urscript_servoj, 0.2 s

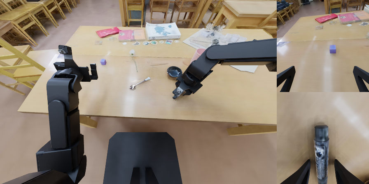R joints -83 44 111 -102 -36 57 42, 464 -212 15, 0 -1 -100, 79 61 0, 41. L joints 1 -13 6 125 5 0 -56, 535 284 144, 94 10 -33, 6 -99 -15, 99. Torso joints 120. Base. Camera 219 25 437, 50 0 -87, 0 -100 -1
servoj([-1.4527, 0.7618, 1.9406, -1.7777, -0.6298, 0.9903, 0.7386]) # right
rq_move(152) # right
servoj([0.0225, -0.2278, 0.1031, 2.1792, 0.0936, 0.0037, -0.9821]) # left
rq_move(3) # left
set_torso([0.120])
set_base([0.000, 0.000, 0.0000])

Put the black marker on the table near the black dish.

rq_move(144) # right
